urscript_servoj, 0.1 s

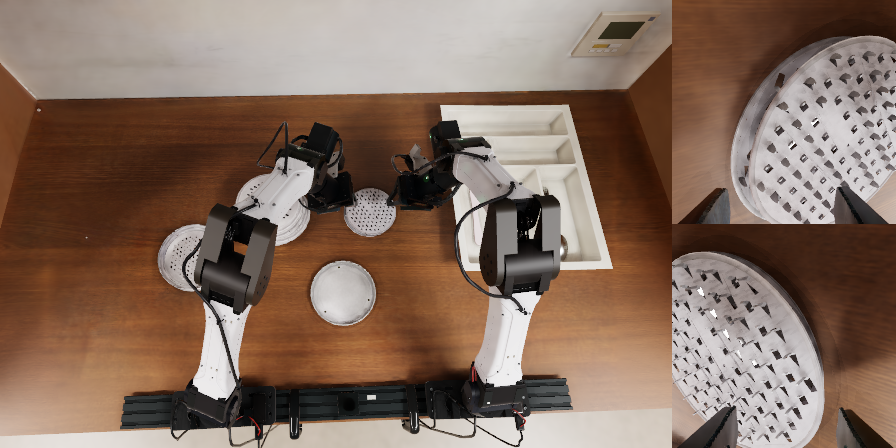R joints 5 130 95 -54 -31 4, 423 -127 41, -3 52 -86, 0 -86 -52, 40. L joints -24 132 101 -46 25 -27, 422 -7 45, 1 -48 -88, 2 -88 48, 42. Camera 35 45 931, 36 -3 -93, -3 -100 2
servoj([0.0815, 2.2609, 1.6601, -0.9437, -0.5399, 0.0682]) # right
rq_move(145) # right
servoj([-0.4179, 2.2964, 1.7630, -0.8024, 0.4355, -0.4697]) # left
rq_move(139) # left

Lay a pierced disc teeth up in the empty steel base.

servoj([0.0853, 2.2768, 1.6528, -0.9225, -0.5373, 0.0743]) # right
rq_move(144) # right
servoj([-0.4209, 2.3170, 1.7521, -0.7808, 0.4356, -0.4743]) # left
rq_move(140) # left
